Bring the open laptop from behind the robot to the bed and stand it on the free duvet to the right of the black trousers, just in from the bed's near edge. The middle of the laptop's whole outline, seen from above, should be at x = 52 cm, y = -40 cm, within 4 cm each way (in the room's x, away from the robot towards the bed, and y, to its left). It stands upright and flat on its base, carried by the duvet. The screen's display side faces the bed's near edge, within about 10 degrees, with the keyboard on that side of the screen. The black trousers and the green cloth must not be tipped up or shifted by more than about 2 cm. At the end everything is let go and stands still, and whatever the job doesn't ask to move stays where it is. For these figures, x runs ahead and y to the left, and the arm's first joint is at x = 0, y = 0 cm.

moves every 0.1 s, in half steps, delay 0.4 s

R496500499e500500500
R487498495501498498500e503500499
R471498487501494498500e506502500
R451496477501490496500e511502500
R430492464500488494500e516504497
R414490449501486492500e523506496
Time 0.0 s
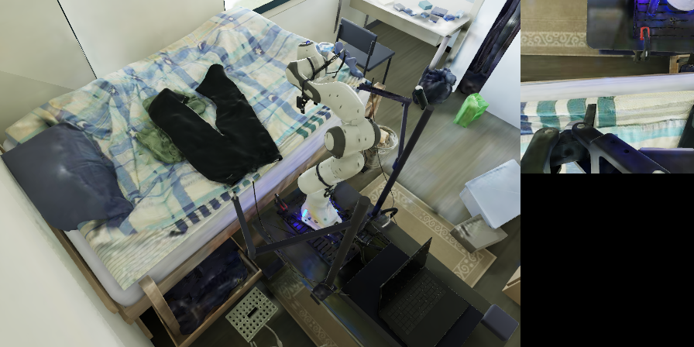C554 R563803567514598483424500434089e588740464

R405488433503484491500e530508494
R400484418506480489500e537510492
R399484405509478488500e545512493
R400482390511476487500e553514496
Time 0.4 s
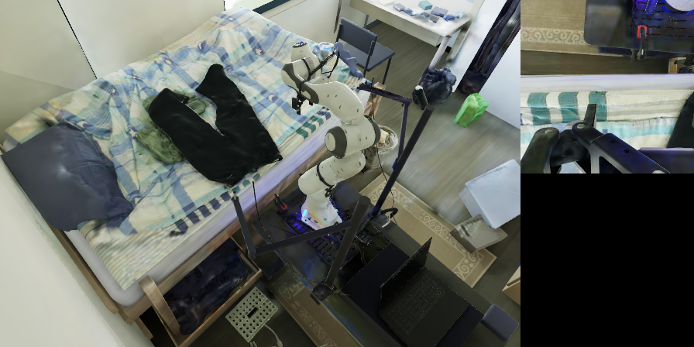C554 R556803565516597484428501430089e588740465

R405484377514474486500e557516502
R413484365516472487500e563518508
R423484356518470485500e567520516
R435484348522468487500e569522526
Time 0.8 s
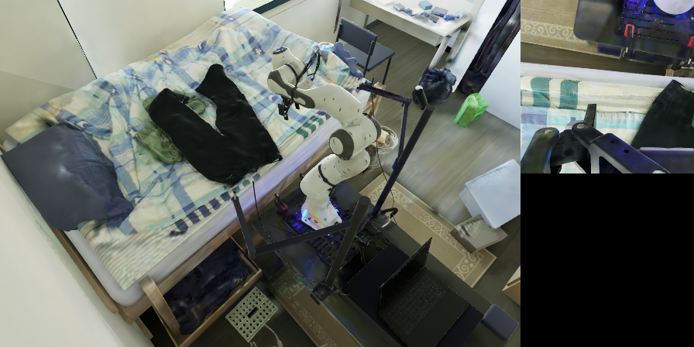C554 R539801554523597487437505422089e592740466

R448484340525468490500e570524535
R464484337528466493500e571526545
R484484336531466497500e571528556
R502484341532464499500e566530569
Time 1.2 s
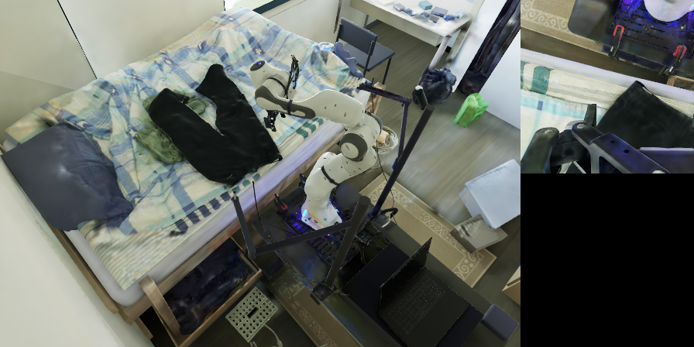C554 R522798534531595497451513414089e598742468

R518486347533464504500e561532582
R535486355535464509500e553534592
R549488367536464513500e543536601
R562488380534466517500e532536610
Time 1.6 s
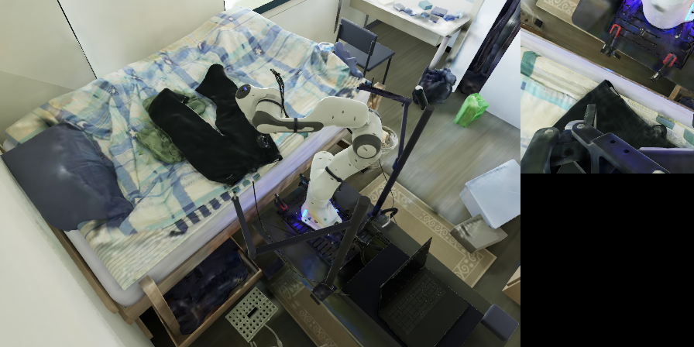C554 R514795505533593518471528408089e606745477

R571490394532466523500e520538618
R576490409531466526500e505540624
R580490423529466532500e492540625
R582490439525466535500e477542626
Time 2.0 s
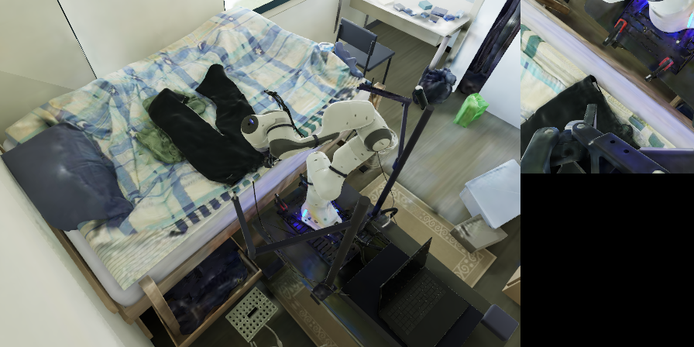C554 R517793484526590536487540409089e611748487

R581492453520468537500e465542623
R580492468515468540500e451542620
R573494480513470541500e440544616
R569494492508470541500e430542608
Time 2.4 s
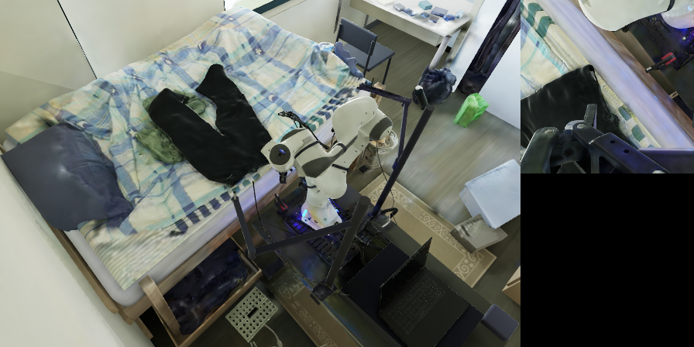C554 R527791468508585552498552415089e610752504

R562494500504472542500e421542599
R555494506500474540500e415542590
R547496511496474539500e411540580
R539496515492476538500e410540571
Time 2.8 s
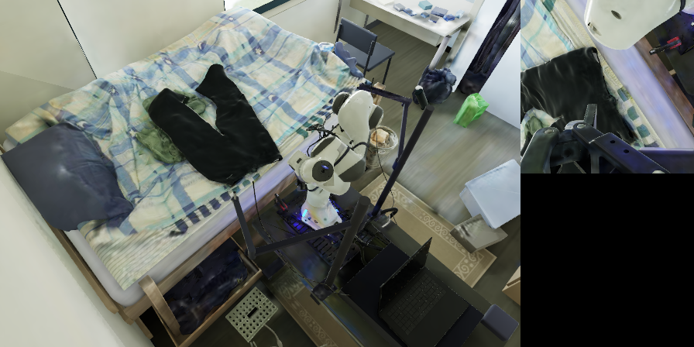C554 R540789460483580558502559419089e603757520

R532498518491478535500e409538560
R525498520488480532500e413536551
R520498520488484527500e418532542
R515498518488486526500e425530534
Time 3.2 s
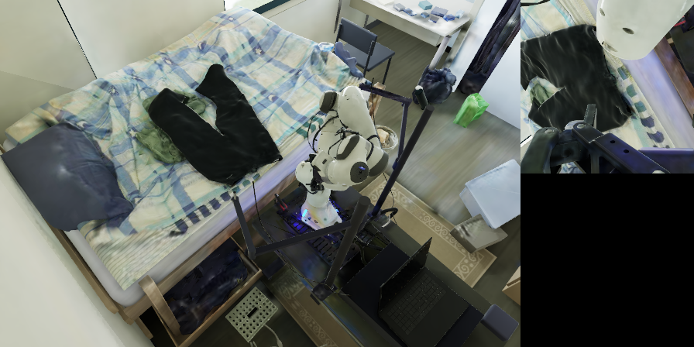C554 R549788459460575554503560420089e592762532

R510500519490488522500e435526525
R505500517490490520500e444522520
R503500516492494516500e456518516
R500500513496496511500e468514512
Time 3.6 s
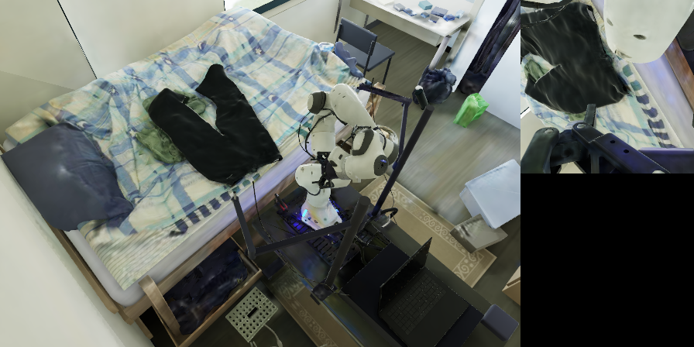C554 R554787460445571544504556417089e580766538

R498500512497498508500e480510508
R495500509500500506500
R495500509500502506500
R495502509500502506500
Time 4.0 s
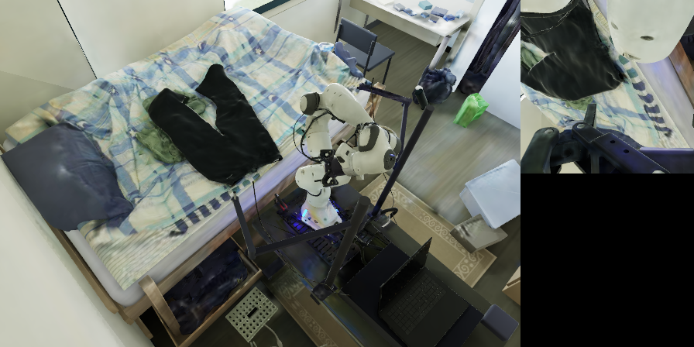C554 R556787461437568538505552415089e572768541

R497502509
R497500508
R498500506
R499500504
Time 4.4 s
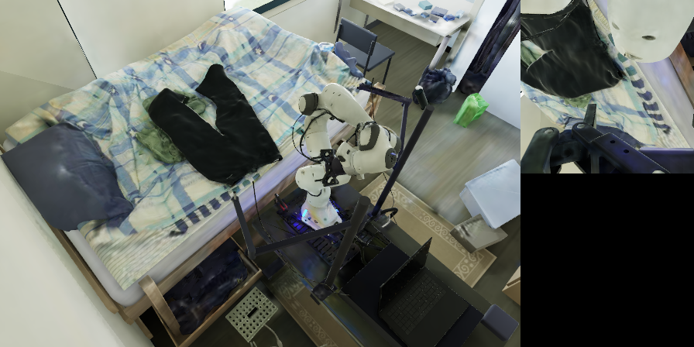C554 R556787461436568537505551414089e571769541

hold
hold
hold
hold
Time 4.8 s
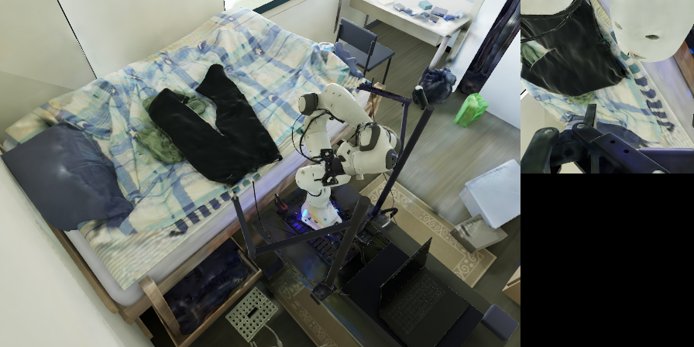C554 R555787462435566537504552414089e570769541

hold
R505504493501498496500e503496497
R521516473503492491500e506486489
R545536446508482479500e513472477
R578560410511470466500e521452461
R613582380516460452500e530434441
R646598360520456441500e540416421
R676610348519456430500e547406402
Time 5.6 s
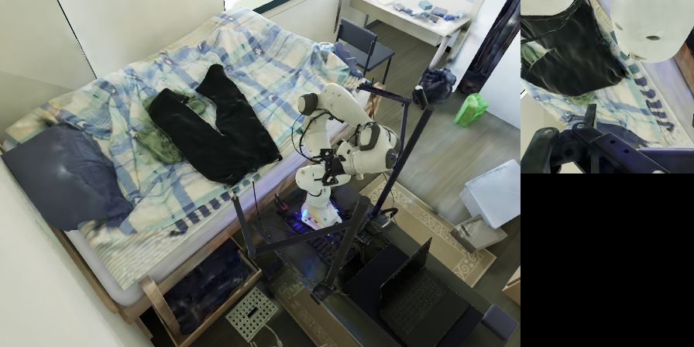C554 R556788462435567536505551414089e570769541

R703612343519458420500e554402383
R653574382516472440500e546424406
R666568380512476434500e546424393
R694566369507478424500e543428384
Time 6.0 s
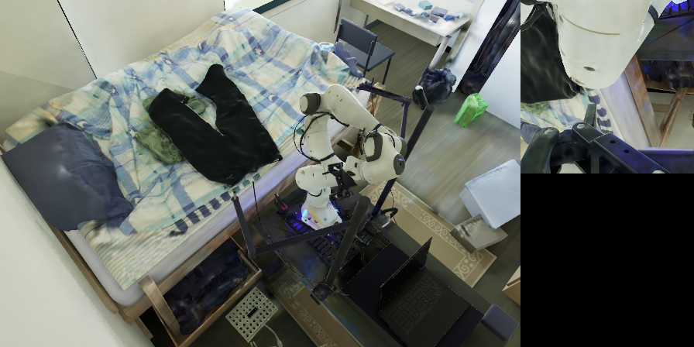C554 R572801447445579527533551420089e572763536

R728568352502482409500e542428369
R669544384503490435500e536444392
R666536376501496434500e534448380
R670528365497502428500e529452374
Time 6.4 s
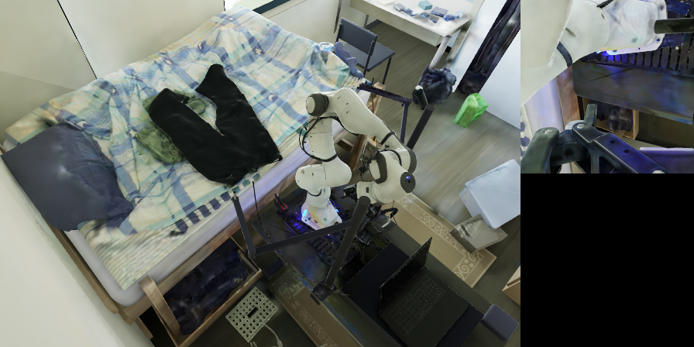C554 R601817429474593525564537433089e577751522

R682524348493510421500e525458369
R666518340492518424500e521462363
R638512342493522433500e517470368
R605508354493524444500e512478381
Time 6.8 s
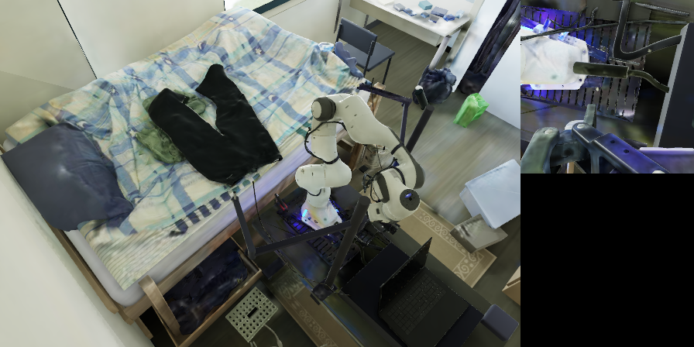C554 R628826414506597525576512436089e580744508

R576502375493522457500e508486403
R549496401492516469500e505492429
R528488429492510480500e504496455
R515484448494508487500
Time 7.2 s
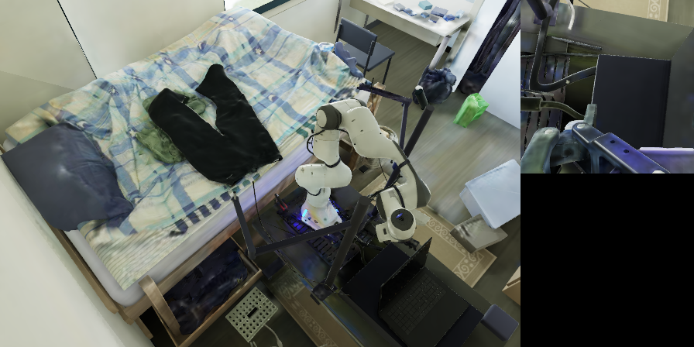C554 R648830398537591521571488430089e582740495

R509482459493506491500
R504482461493506491500
R504484461494506493500
R501486462494506493500
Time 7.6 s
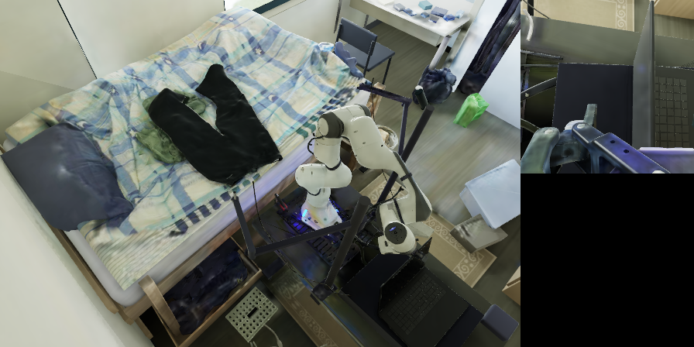C554 R655832389549585518564479426089e583738485

R501488468496504494500
R501494479498502495500
R502498488
R502502494
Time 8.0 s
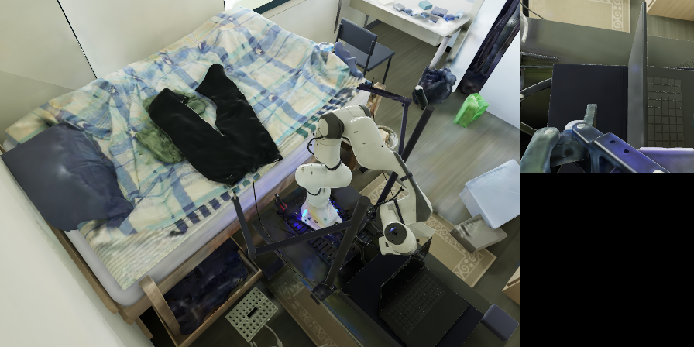C554 R656830387551585516562477425089e583738484

hold
hold
hold
hold
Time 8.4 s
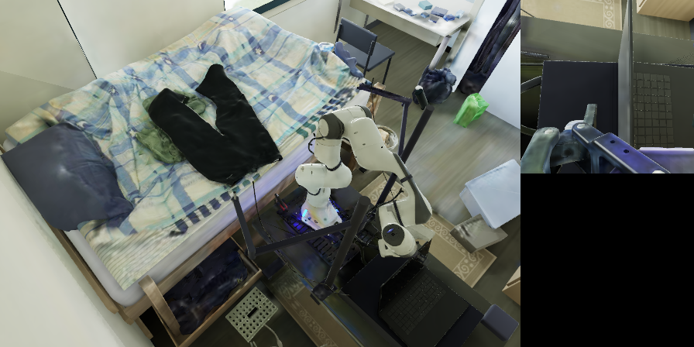C554 R656829384553584514561474425089e583738483

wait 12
R479512492499502502486
R462526482500504500486
R464552476500504500471
R470568476500502500480
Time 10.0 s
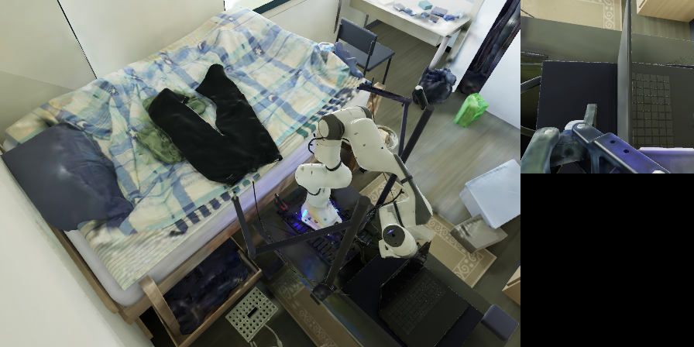C554 R656830384553584515561474425089e583738482

R485566484500500500481
R498562489502500501473
R504554489503500499482
R509548493501500498483
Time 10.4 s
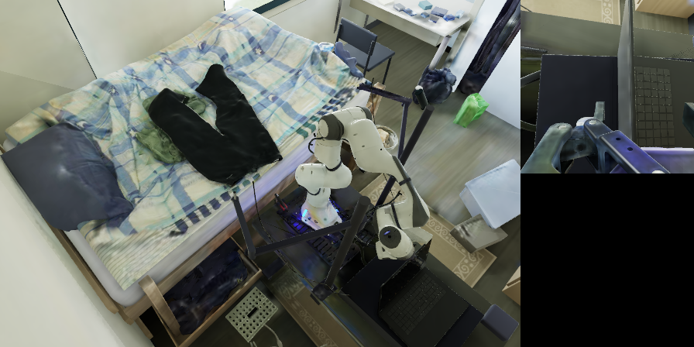C554 R653832382553584513560474424071e583738481

R511544493500500500491
R510538495
R509530499
R509528499501498498493
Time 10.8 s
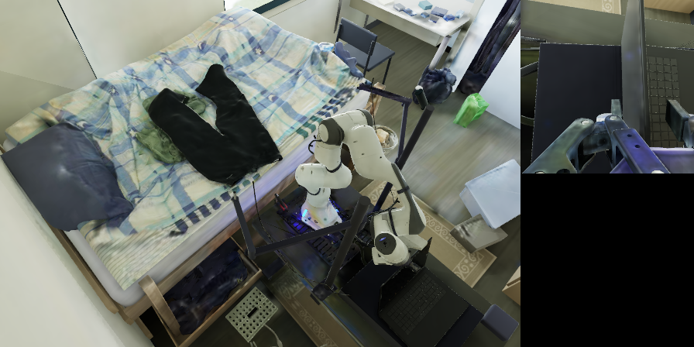C554 R651840379553584513560474424043e583738476

R507528498501498498493
R509530499
R509530499
R508526501
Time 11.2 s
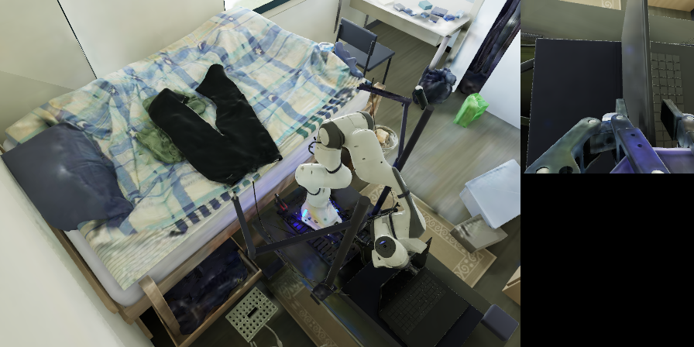C554 R652844378553584513560474424038e583738473

R508520501
R508514503
R508512503
R508510503
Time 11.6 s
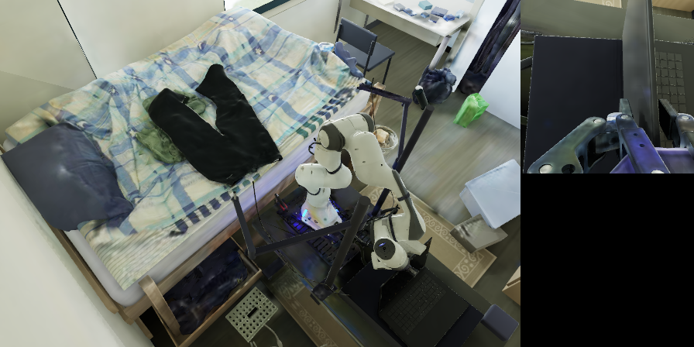C554 R652846378553584513560474424032e582738471

R508510503
R506510502
R503508503
R501504503
hold
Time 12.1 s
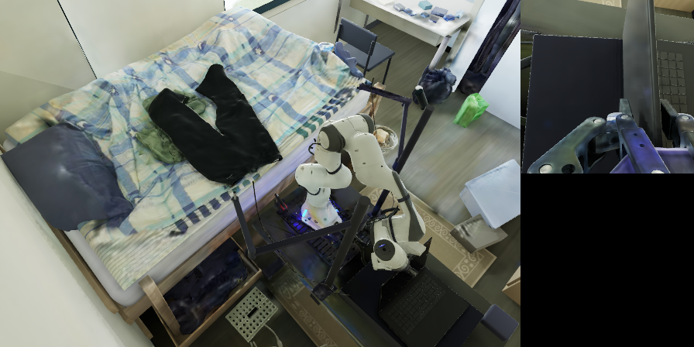C554 R652847378553584513560474424032e582738470

hold
hold
R500498500500500500468
R500498500500500500468
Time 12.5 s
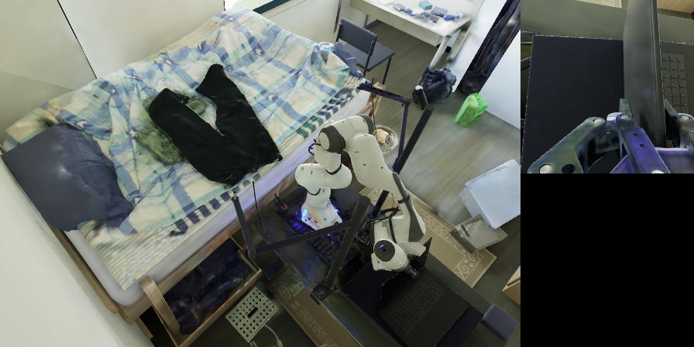C554 R653849378553584514560474424032e582738469

R500498500500500500472
R500498500500500500482
R500498500500500500491
R499500502500500500494
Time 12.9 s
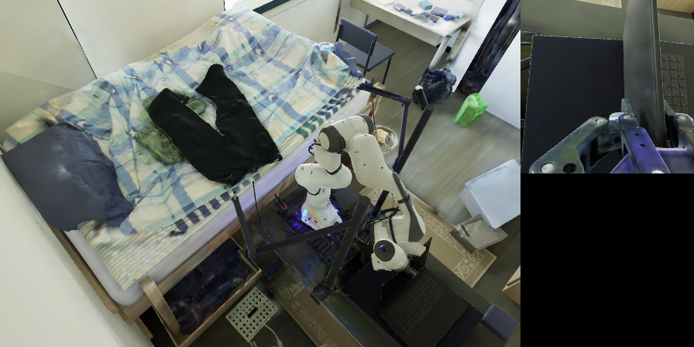C554 R653849378553584514560474424024e582738469

R499500502500500500494
R499500502500500500494
hold
hold
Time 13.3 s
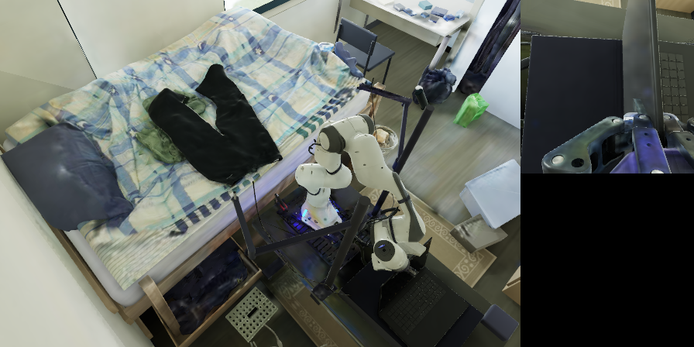C554 R653849378553584513560474424007e582738469

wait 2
R501490498501500503494
R503480497503500503494
R508464490506500507494
R512448485510500508494
R519428477515500512494
R524410469519502513494
R528398464522502515494
R532388459524500515494
R534380455526500516494
R534372453526500516494
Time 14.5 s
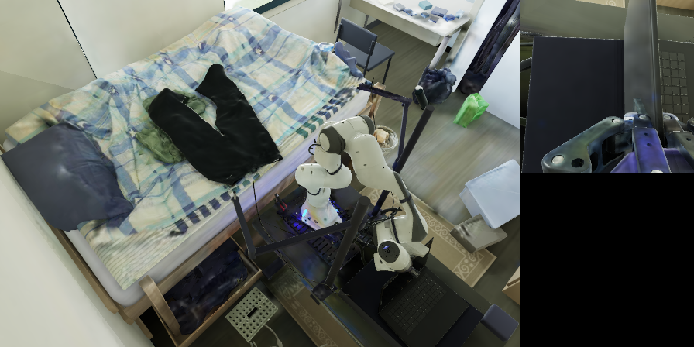C554 R654846377550585516561478424007e582739467

R529364457526502516494
R523356462524502515494
R510350472523502517494
R505342476522502517494
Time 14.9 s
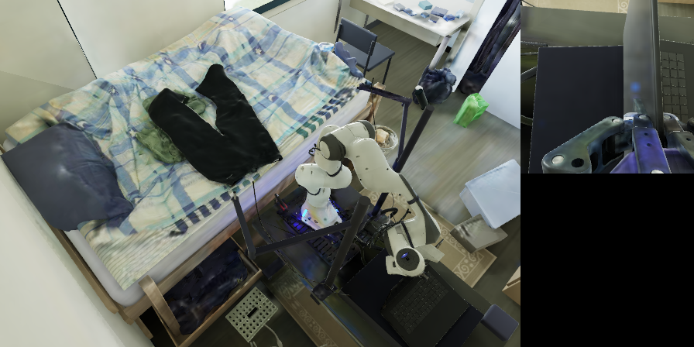C554 R658838372544587524562490422007e582740460

R493338491520504516494
R491360490513504511494
R485358499509504510494
R474358512510504512494
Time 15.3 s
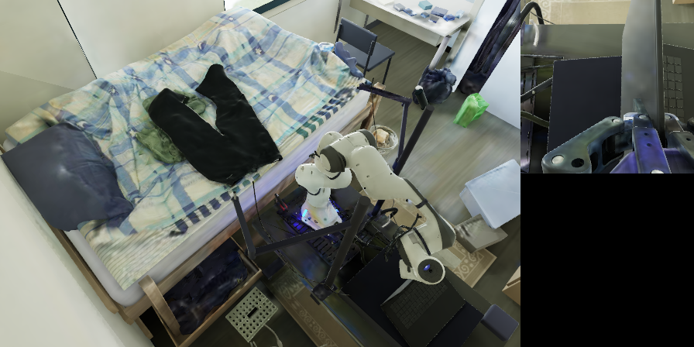C554 R661827370536586535563505422007e581742450

R464354527514504514494
R456354543513504516494
R451358552513504516494
R455358558510504512494
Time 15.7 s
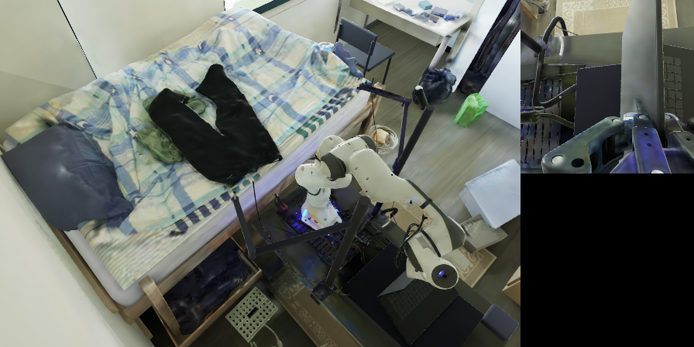C554 R660818371530585544562517424007e581744445

R460354562507506511494
R467368548502508507494
R472364552500508504494
R477358557502510505494
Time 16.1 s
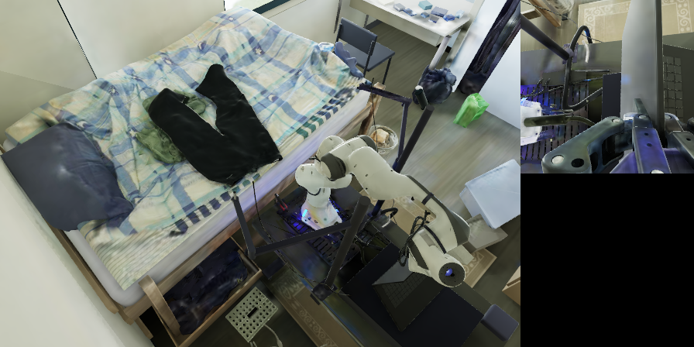C554 R656809377524582552562529427007e581744445

R478352566503510503494
R479368556503510503494
R478366560501512503494
R479364563499514502494
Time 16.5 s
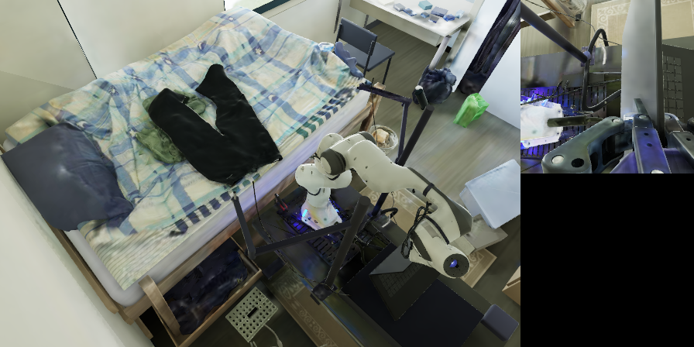C554 R654801384520581554561533428007e582743449

R480358571499516502494
R478372558499514502494
R478370564499516502494
R477370568499518502494
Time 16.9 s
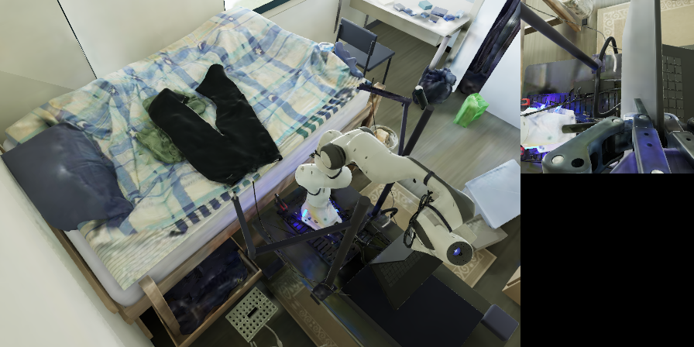C554 R654791391520581556560535428007e582741455

R475364574499522502494
R474360582499524502494
R473380567499520502494
R471382568499522502494
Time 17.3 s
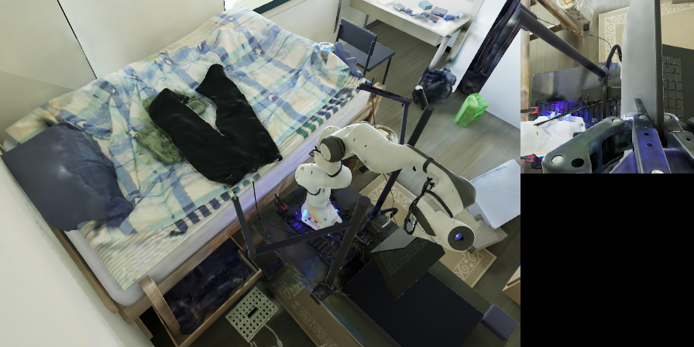C554 R655783398521581555557536426007e582740460

R470384570499526502494
R468378575502532501494
R463372582502536501494
R457372588502542501494
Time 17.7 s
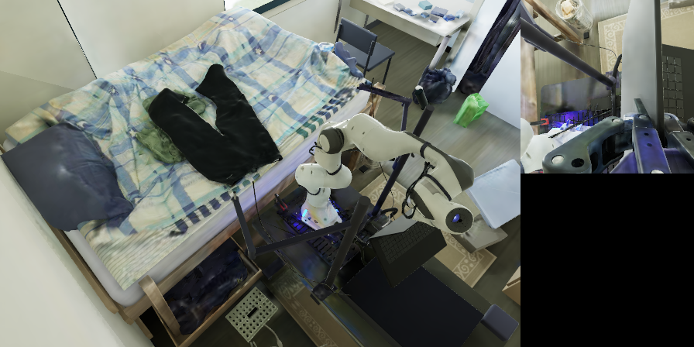C554 R654773406524580554553536423007e582738468

R452374589503544503494
R444378588503548503494
R440384587506550502494
R432390579508550501494
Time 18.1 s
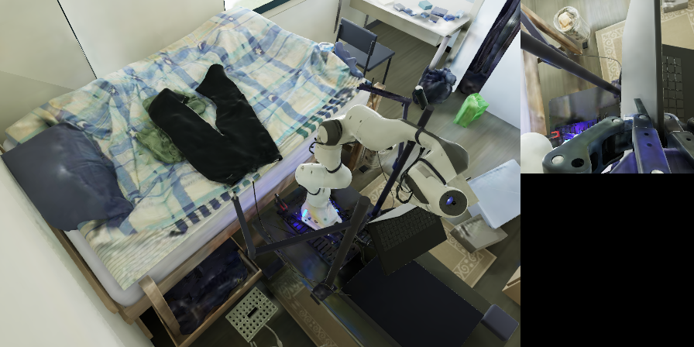C554 R652764413529580553544538419007e582738476

R426396573509550499494
R417404563507548498494
R411408557505544498494
R405416548503540499494
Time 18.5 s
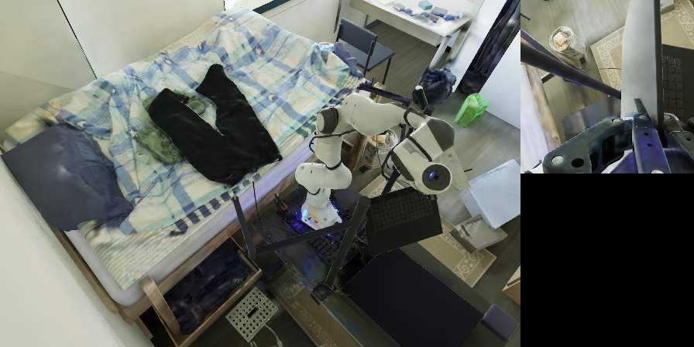C554 R647753422537580548527540413007e582739488

R405420544501534498494
R404426541499528497494
R401430538496524499494
R398438535496518499494
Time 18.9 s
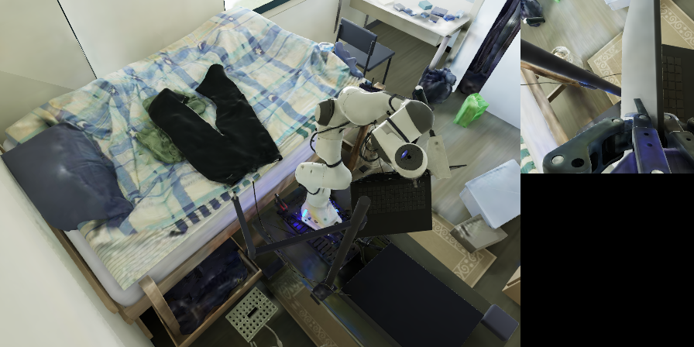C554 R636745428544579542510542410007e582741498

R394442533496514500494
R392446532496510500494
R391446530493510502494
R389446529493508502494
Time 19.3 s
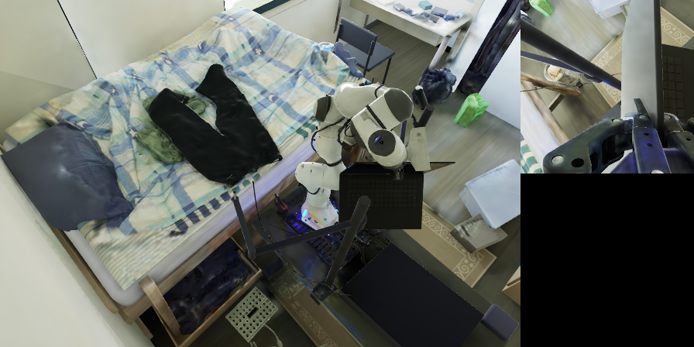C554 R623740431550579537501542409007e582742502

R389448529493508502494
R393450529495508502494
R402452528497508503494
R416454524497508503494
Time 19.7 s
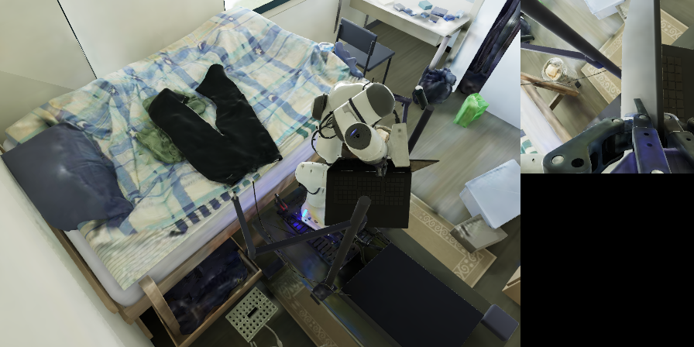C554 R609739433551579534498541409007e579742504

R430454523499508504494
R441456521499506504494
R449456522499506502494
R453456523
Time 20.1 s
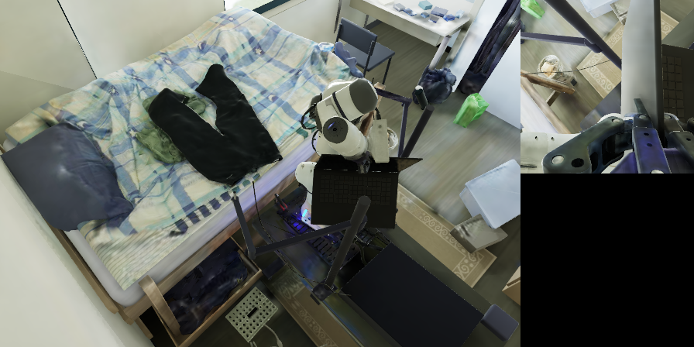C554 R596738435552579531496539408007e577742504

R459458523
R461458524499504504494
R463458525499504504494
R463458525499506504494
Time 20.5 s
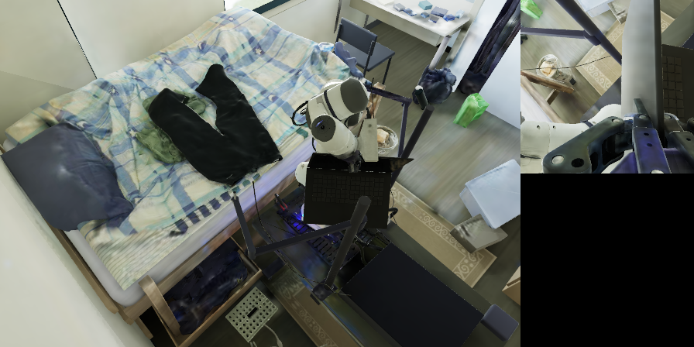C554 R589737435553579530494539408007e576742503

R465458525499506504494
R469458525500506504494
R476460525500504504494
R480460525
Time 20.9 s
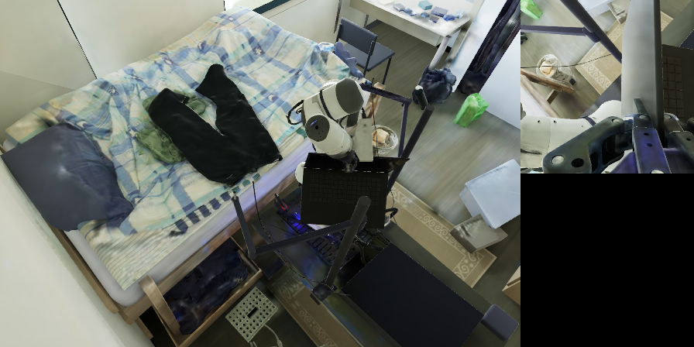C554 R586737435553579530494538408007e575741502

R483460523
R483460523
R483460523
R485462522
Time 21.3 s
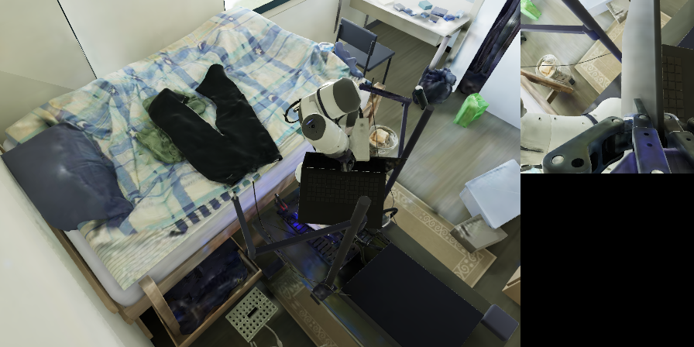C554 R584737435554579529493538408007e575741502

R489466517497504503494
R496472511497504503494
R502480505495504502494
R504488500
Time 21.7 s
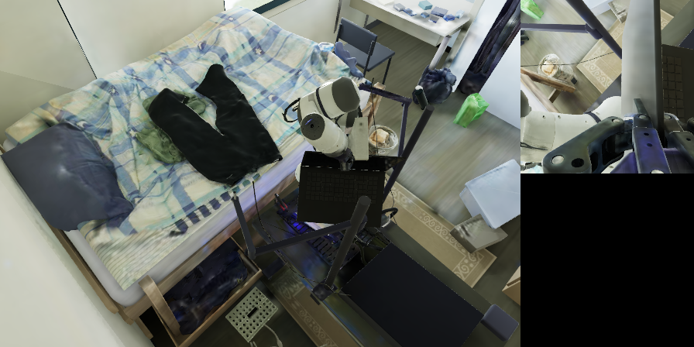C554 R583736437554579530494540408007e574741501

R507494498
R506498496
R505502498
R503504497
